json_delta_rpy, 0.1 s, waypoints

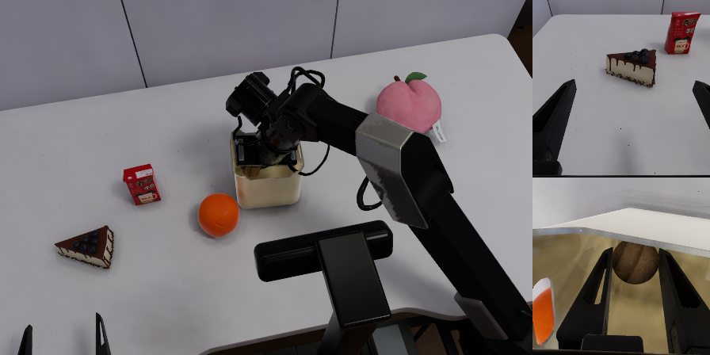R 382 16 50, 28 27 -92, 1 -96 -28, 30. L 124 333 108, 100 1 -5, 1 -100 0, 94. Camera -153 92 877, 52 -10 -85, -19 -98 0

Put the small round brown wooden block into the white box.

{"right": {"position": {"x": 0.0, "y": 0.0, "z": -12.0}, "rotation": {"roll": -0.5, "pitch": -0.2, "yaw": -0.5}, "grip": 0.21}}
